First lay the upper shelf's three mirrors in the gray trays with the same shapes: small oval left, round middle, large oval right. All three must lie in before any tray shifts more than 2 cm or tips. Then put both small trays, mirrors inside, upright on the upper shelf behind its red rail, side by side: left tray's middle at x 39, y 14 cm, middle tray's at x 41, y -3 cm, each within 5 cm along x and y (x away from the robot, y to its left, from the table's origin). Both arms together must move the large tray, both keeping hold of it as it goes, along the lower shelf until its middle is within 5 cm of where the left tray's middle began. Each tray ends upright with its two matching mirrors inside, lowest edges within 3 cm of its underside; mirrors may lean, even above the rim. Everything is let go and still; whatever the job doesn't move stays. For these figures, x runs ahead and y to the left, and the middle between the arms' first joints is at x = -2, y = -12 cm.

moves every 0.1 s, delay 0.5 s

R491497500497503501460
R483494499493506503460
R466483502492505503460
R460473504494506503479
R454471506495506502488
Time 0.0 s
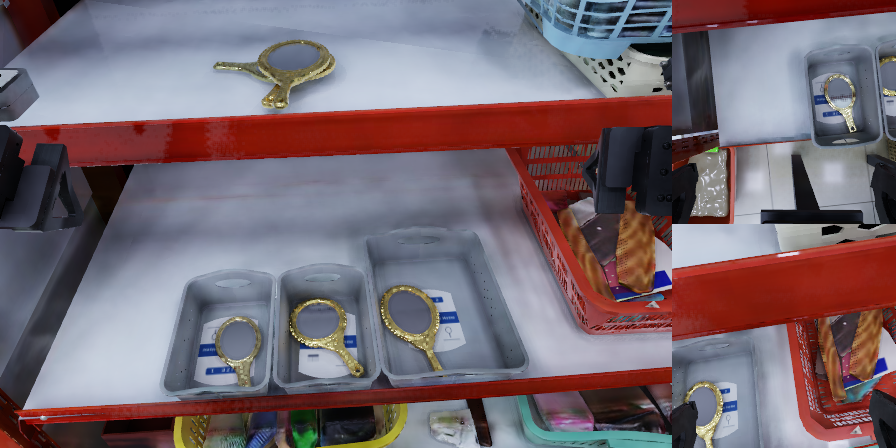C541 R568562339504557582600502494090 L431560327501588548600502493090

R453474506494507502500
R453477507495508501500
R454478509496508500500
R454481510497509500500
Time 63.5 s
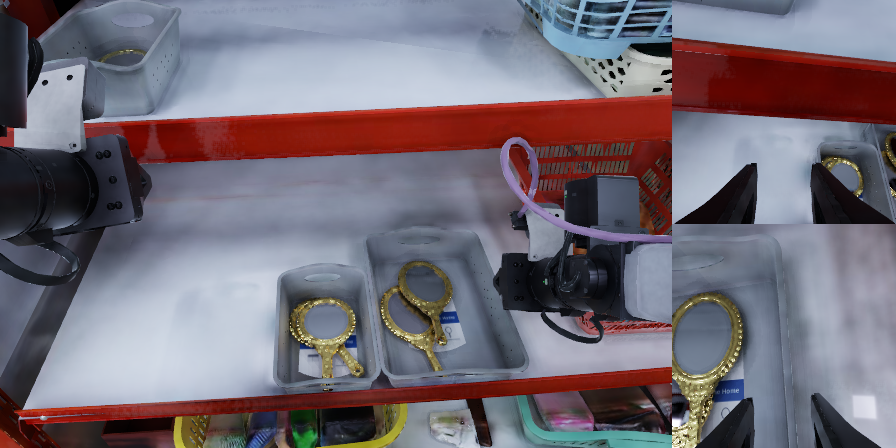C541 R554618353487575565599514503030 L451564340508558581599485502027

L529541516506493493500
L528543513505493494500
L527543511505494494500
L519539505503495497500
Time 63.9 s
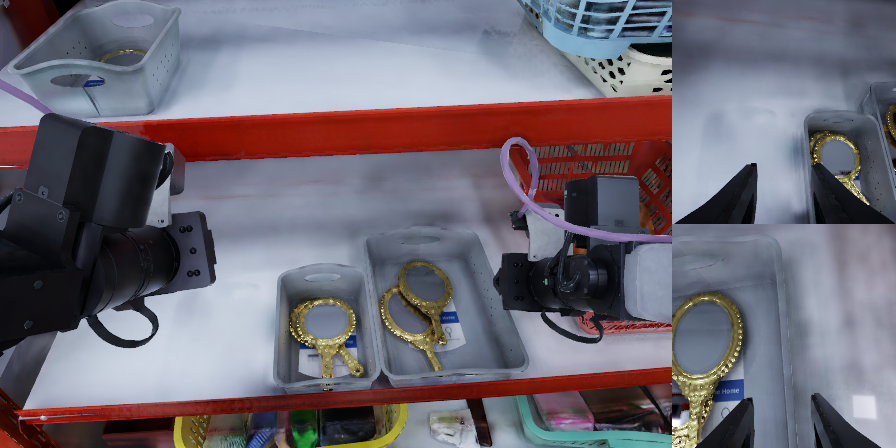C541 R554618353487575565599514503030 L462584340510563577599484500027

L512536500501496500500
L506516502502496499500
L502503505503496498500
L499494506504496497500
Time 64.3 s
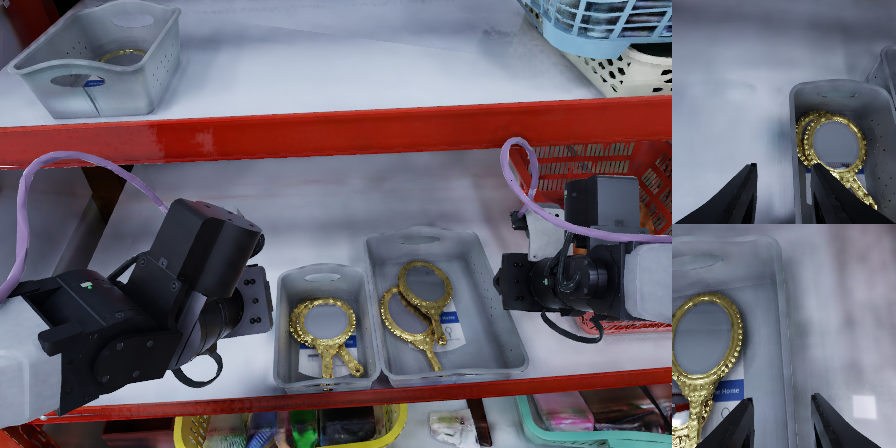C541 R554618353487575565599514503030 L472605341509567574599485500027

L497494505504496498500
L495496503502496499500
L495497502502496500500
L495498502501497500500
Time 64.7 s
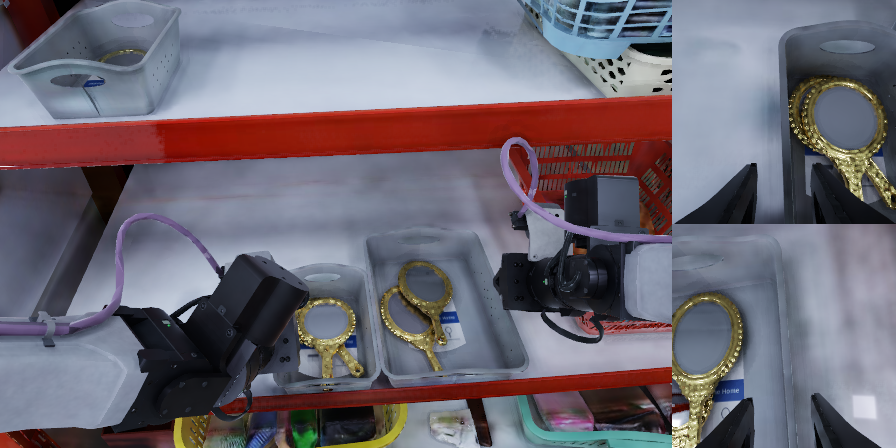C541 R554618353487575565599514503030 L476618339508569572599488500027

L497498501
L498499500
hold
hold
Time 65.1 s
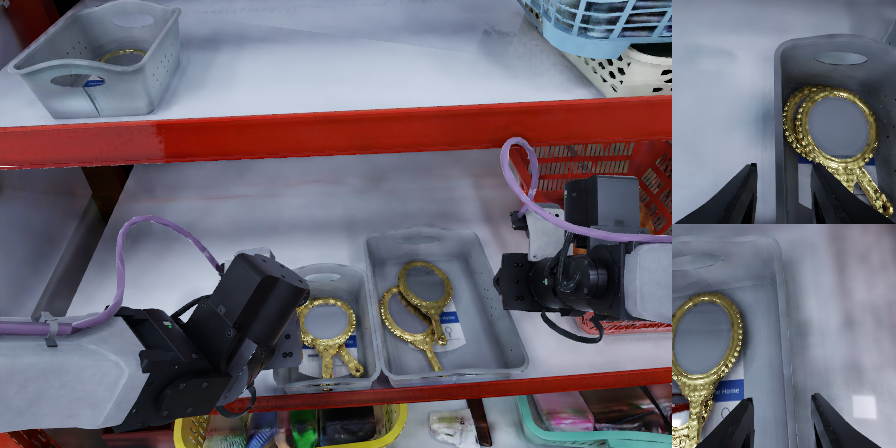C541 R554618353487575565599514503030 L477617340509567573599486501027

hold
hold
L501510502
L502517504
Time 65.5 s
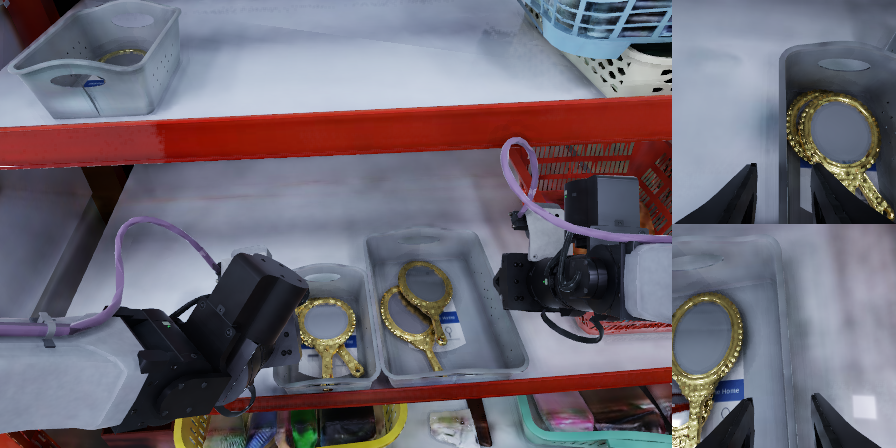C541 R554618353487575565599514503030 L476616341508566574599485503027

L503518504
L504516505
L505510507502500498500
L505510507502500498500
L504509506
L504505505
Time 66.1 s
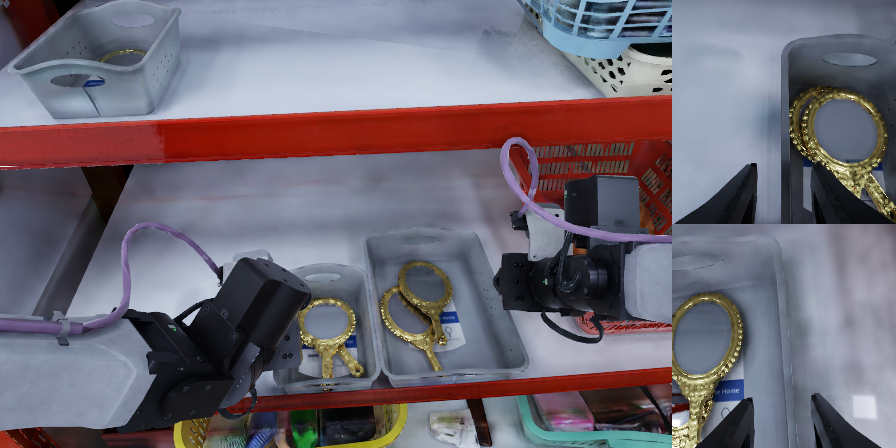C541 R554618353487575565599514503030 L476620340506568573599487504027

L503505505
L502506504
L501510503
L501509503
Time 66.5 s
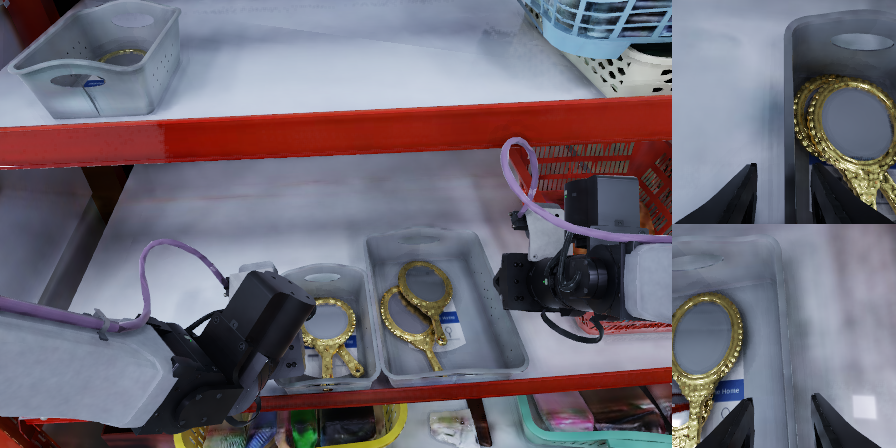C541 R554618353487575565599514503030 L476624341506568573599487504027

L501505503
L501501504
L501500503
L500501502
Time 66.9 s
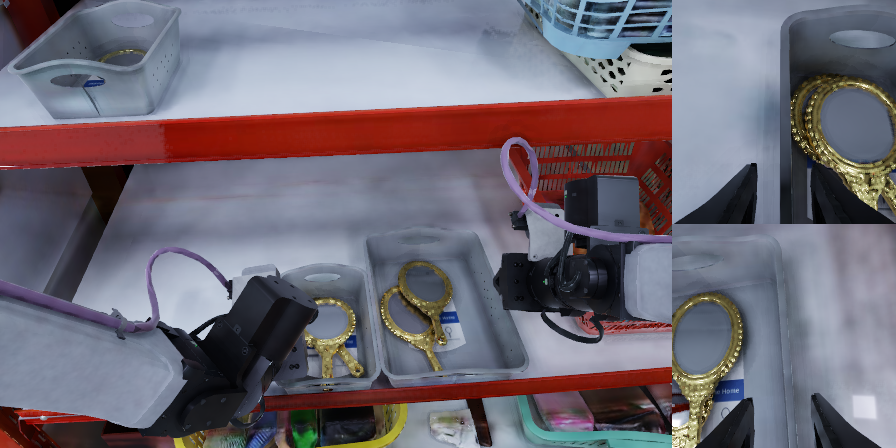C541 R554618353487575565599514503030 L477626342507567574599487504027

L500502502
L500502501
L500502500
hold
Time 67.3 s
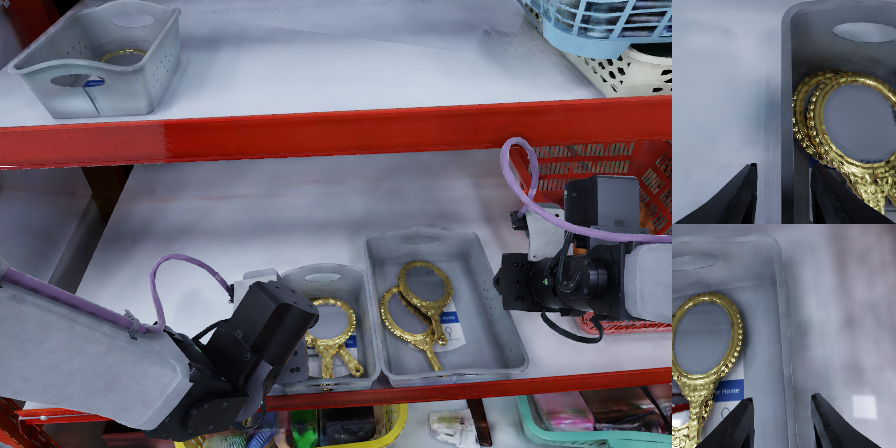C541 R554618353487575565599514503030 L477628342507567574599486504027

hold
L500501500500501500473
L500501500500501500473
L500501500500501500490
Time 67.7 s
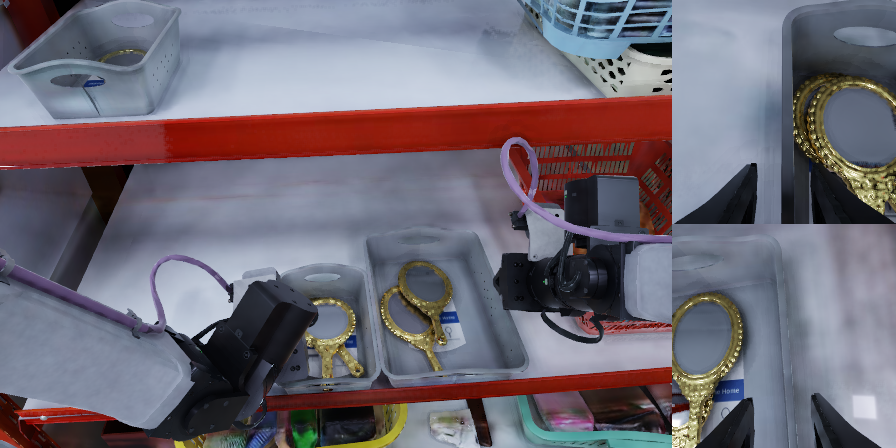C541 R554618353487575565599514503030 L477628342507567574599486504027

hold
hold
hold
L495496495497500503497
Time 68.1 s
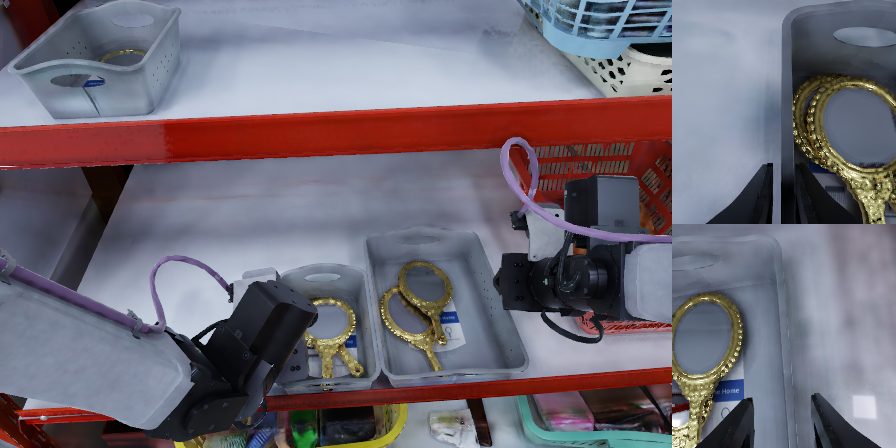C541 R554618353487575565599514503030 L477628343507566575599485504007

L490490491494501505497
L492474495497500503497
L498461501501501499497
L503468503502501498497
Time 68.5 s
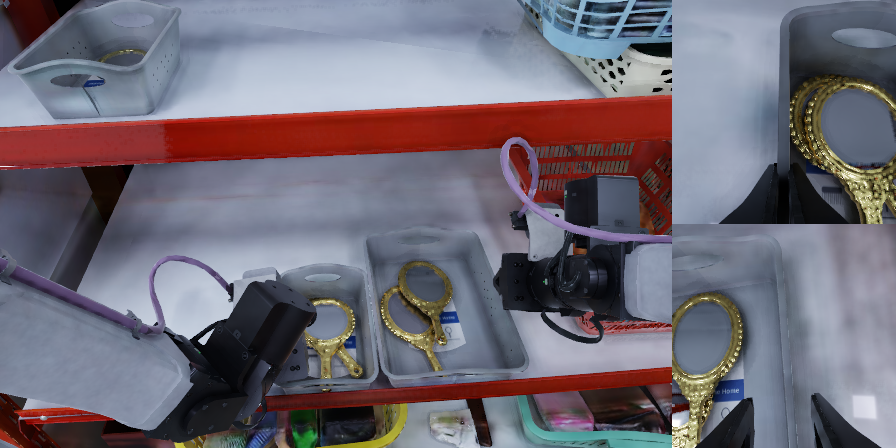C541 R554618353487575565599514503030 L477628343507566575599485503004

L504479504
L504487504
L505488505502500497497
L507486507503500496497
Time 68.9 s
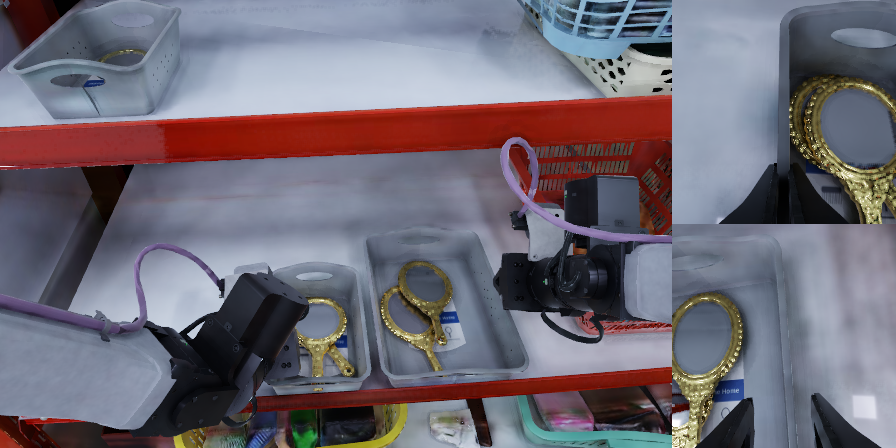C541 R554618353487575565599514503030 L475624341505568574599488504004

L508484508504499496497
L508485508504499496497
L506487506504499496497
L503492503502500498497
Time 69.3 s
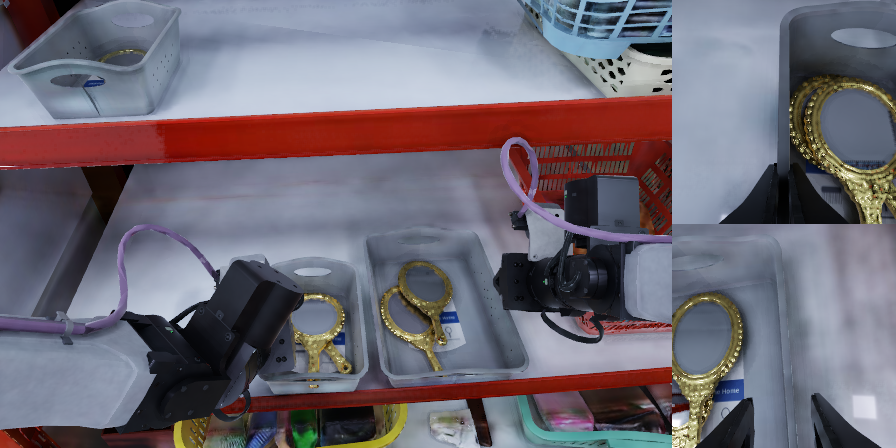C541 R554618353487575565599514503030 L474621341505569572599489503004

L501496501
hold
hold
hold
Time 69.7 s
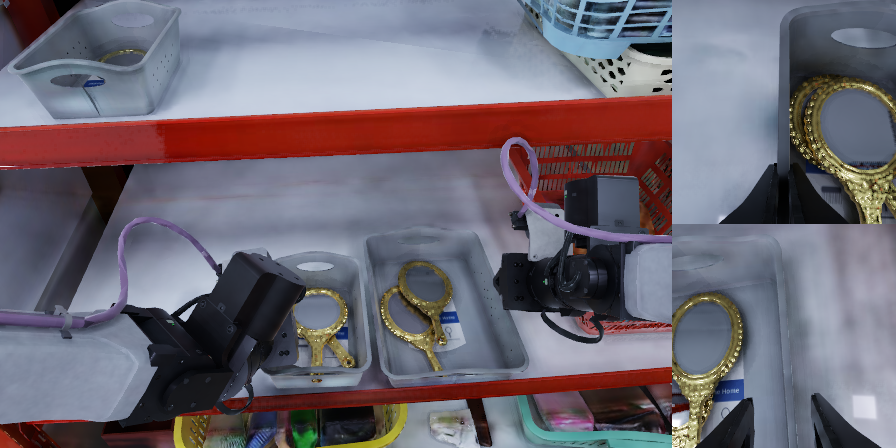C541 R554618353487575565599514503030 L475619342506568573599487503004

L497492491495506503497
L493485482491513507497
L490466478491518506497
L489457475491520505497
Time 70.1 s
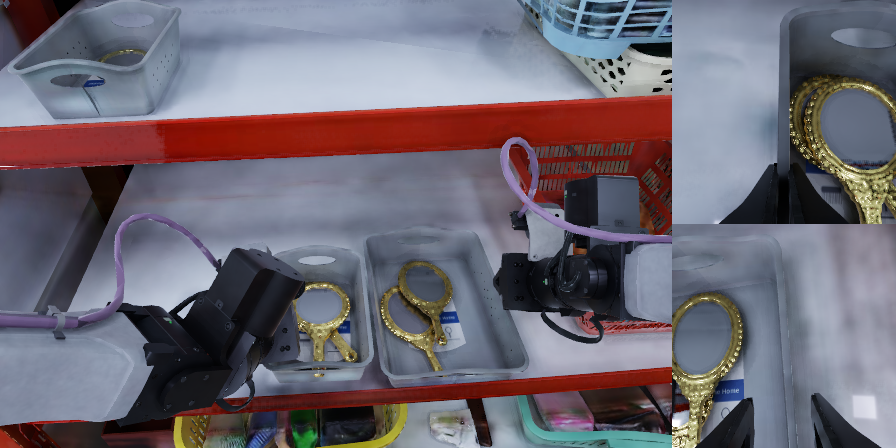C541 R554618353487575565599514503030 L476617342507567574599486503004

L488455470491521505497
L488458465491522505497
L488462458491524506497
L490463455491525506497
L494462455492525505497
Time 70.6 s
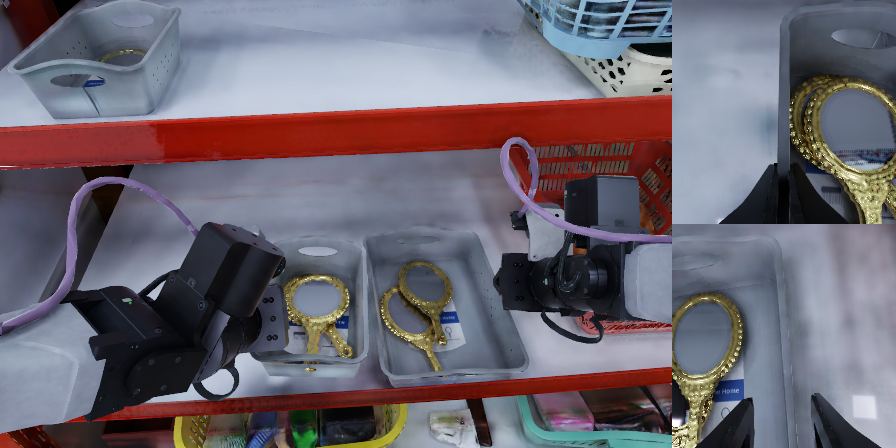C541 R554618353487575565599514503030 L474606340514567573599486494004

L497461457494525503497
L501462464495525501497
L504464471495525501497
L508464484496527501497
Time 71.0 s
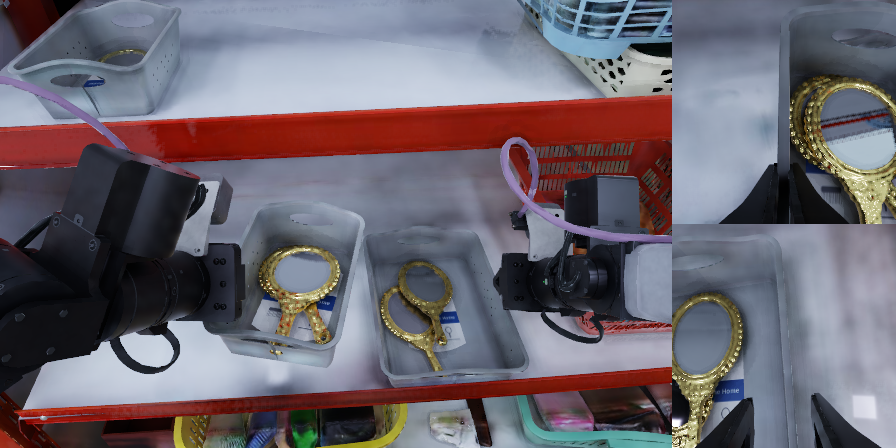C541 R554618353487575565599514503030 L470585334526567570596485478004

L512463494498530500497
L511467501501530500497
L511469502503530499497
L510464504502521497497
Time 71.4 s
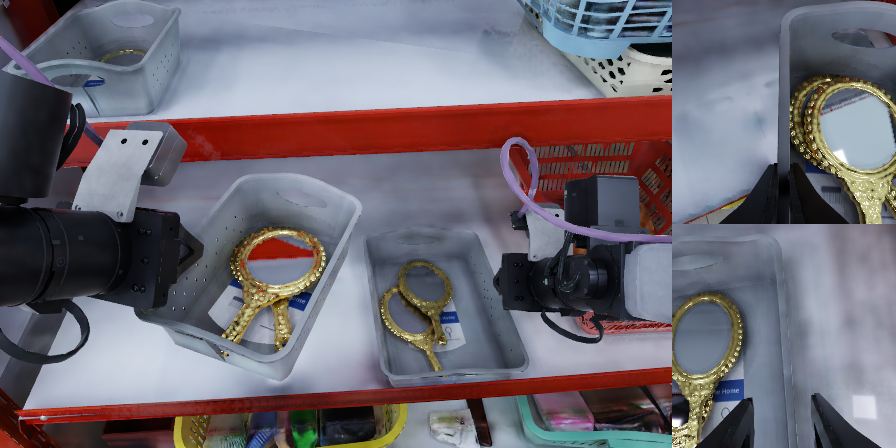C541 R554618353487575565599514503030 L466567324538565566591486462004

L509457507501513495497
L509456518501503495497
L506460527501494495497
L507471542503488495497
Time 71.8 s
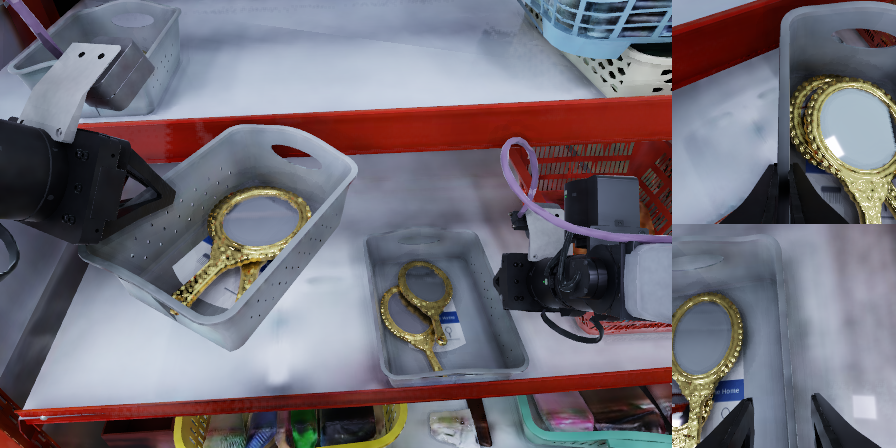C541 R554618353487575565599514503030 L464552326546565560584489447004

L506479556505483496497
L503486562506479493497
L500485563508476490497
L497484557509474488497
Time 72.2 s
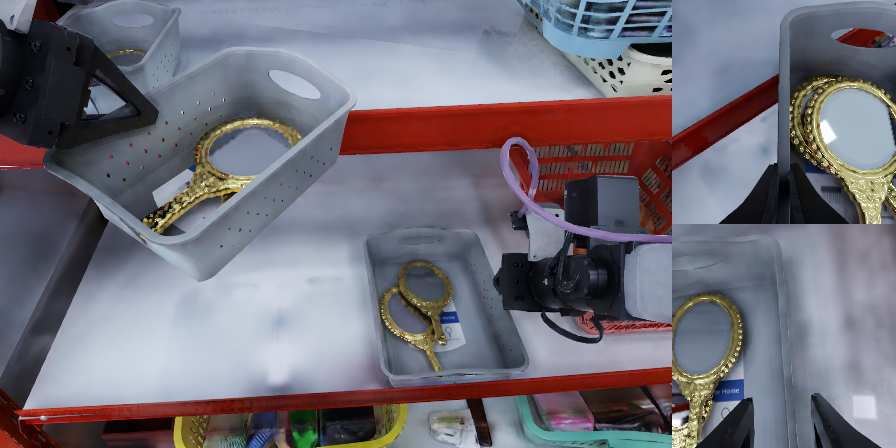C541 R554618353487575565599514503030 L464536331550561561580493441004

L498486552509474487497
L499496552506474488497
L499504553503474489497
L502514550498477493497
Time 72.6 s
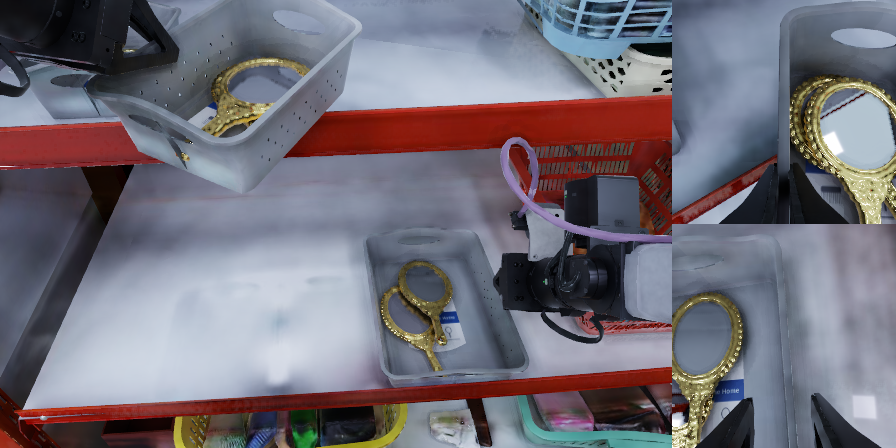C541 R554618353487575565599514503030 L466531346541560569588493453004

L504520547494479495497
L508523542490484498497
L510523537489488500497
L509523528490493500497
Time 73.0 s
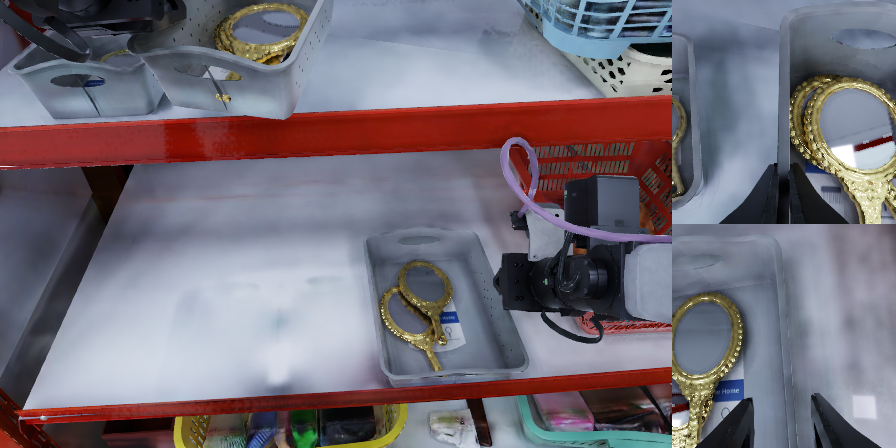C541 R554618353487575565599514503030 L465528359527552581596487476004

L509525521491496501497
L507522513493498500497
L506517509496499500497
L505510506
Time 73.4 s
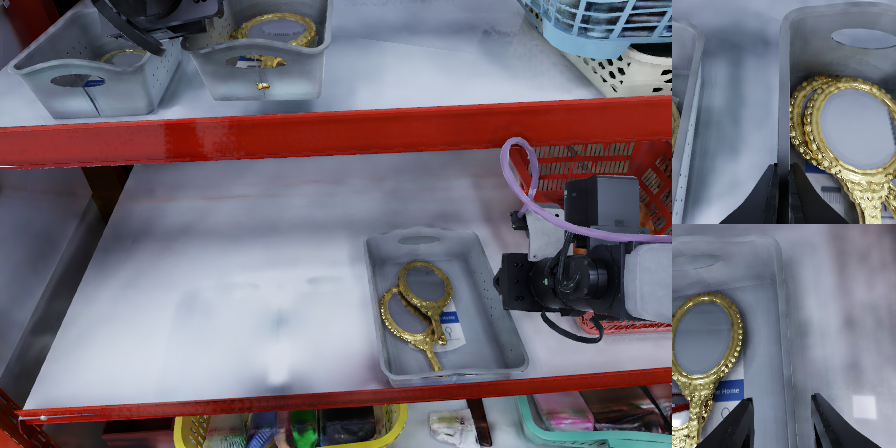C541 R554618353487575565599514503030 L467535374513558580599484496004

L505507504
L505507504
L505508504
L505508504
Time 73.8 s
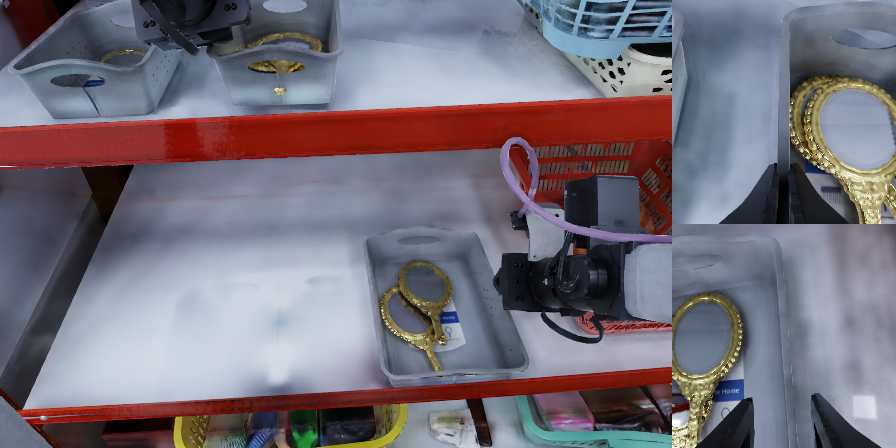C541 R554618353487575565599514503030 L469541380508565576599486502004

L505508504
L505507504
L504506504
L503504504
L502503503
hold
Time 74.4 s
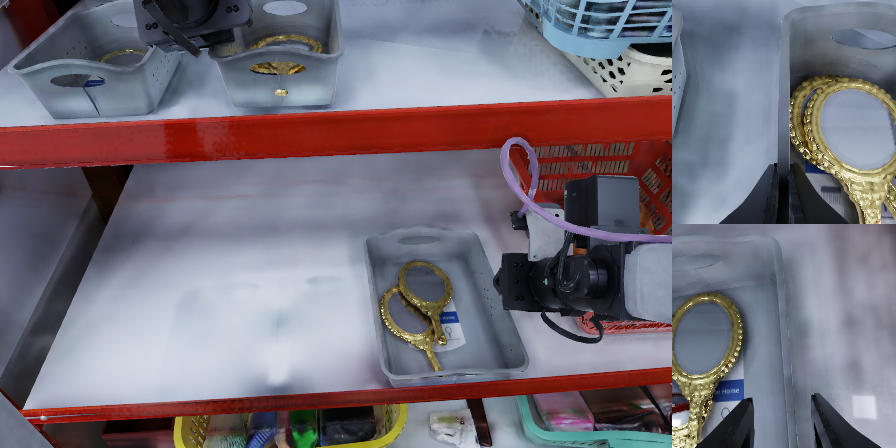C541 R554618353487575565599514503030 L469542380507565576599486503004

hold
hold
hold
L500501499499501500525
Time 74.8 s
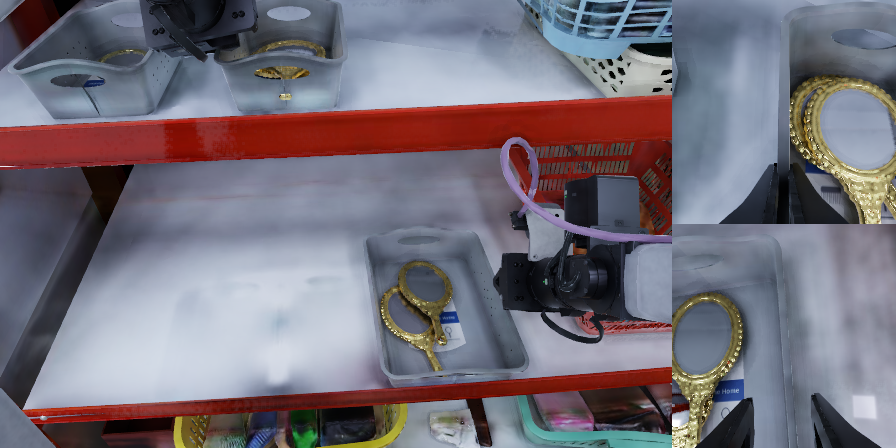C541 R554618353487575565599514503030 L470543381508566575599486503004

L500501499499501500525
L500501499499501500518
L499503498
L498503497
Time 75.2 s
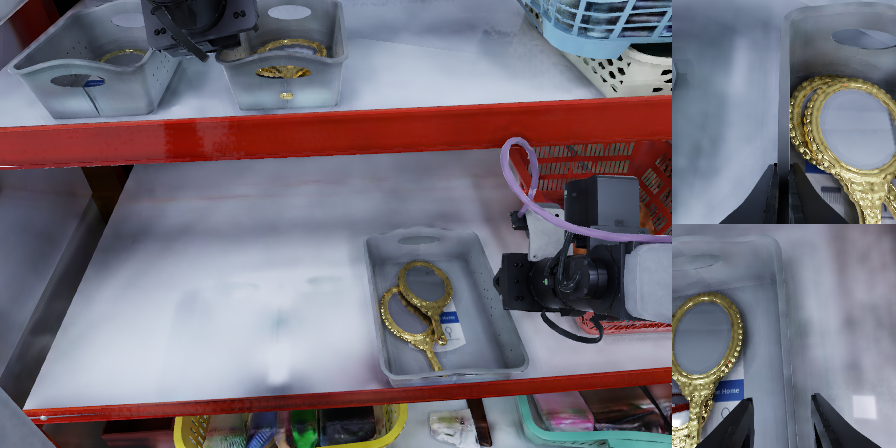C541 R554618353487575565599514503030 L470543381508565575599485503004

L498503497
L496487498505498501500
L494472498512497502500
L493463484517498500500
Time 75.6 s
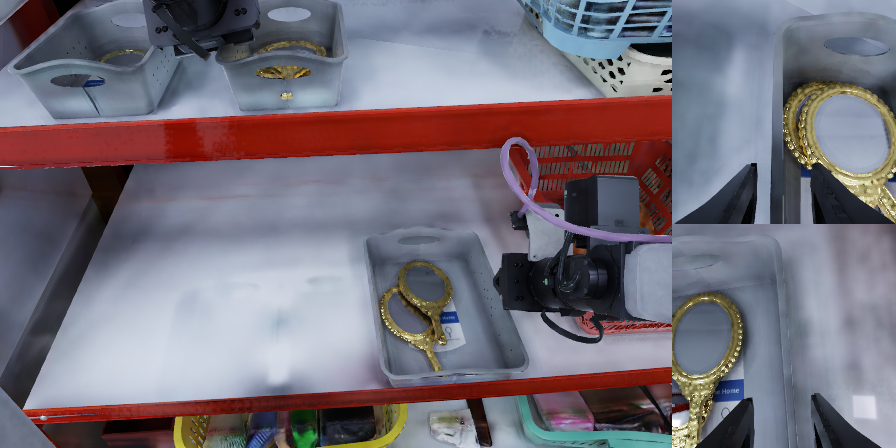C541 R554618353487575565599514503030 L471543382509564576599484502027

L493456469521500498500
L489465447520503495500
L487472437520505493500
L486498436513504495500
L491519440508504496500
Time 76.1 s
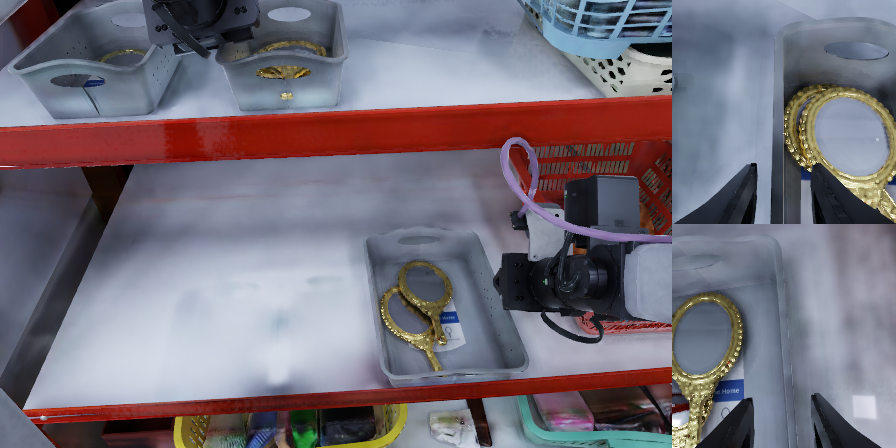C541 R554618353487575565599514503030 L471541382508562578599484502027

L497535448499500498500
L499545453491496499500
L506545463489494498500
L509550468488492498500
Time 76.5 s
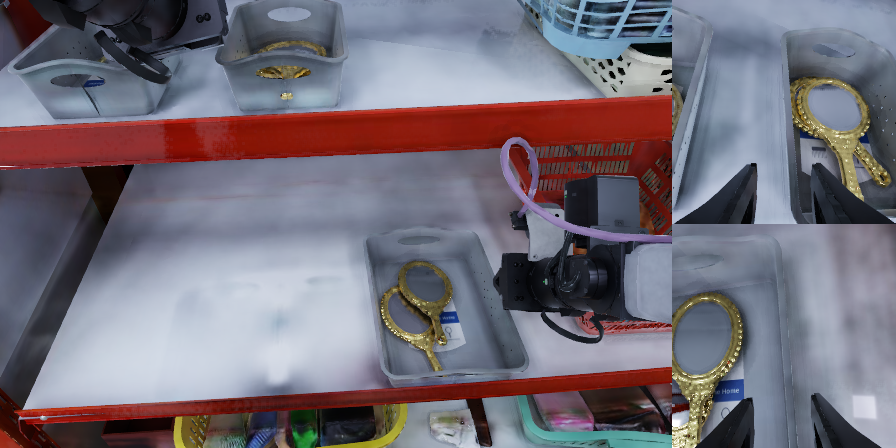C541 R554618353487575565599514503030 L467535364513549587598480497027

L519556481489492499500
L525557491491492498500
L528558500493492499500
L531556505495493498500
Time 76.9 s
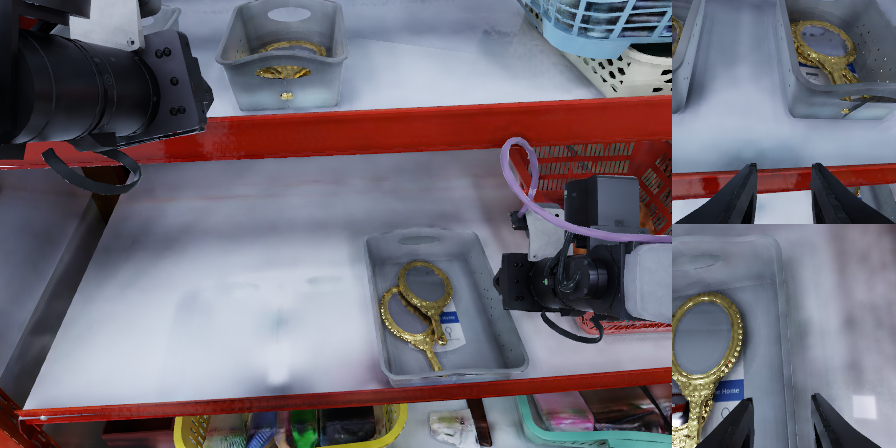C541 R554618353487575565599514503030 L468545346519548586597477492027

L535555508496494498500
L536552509497495498500
L536546513498495497500
L536543516498496497500
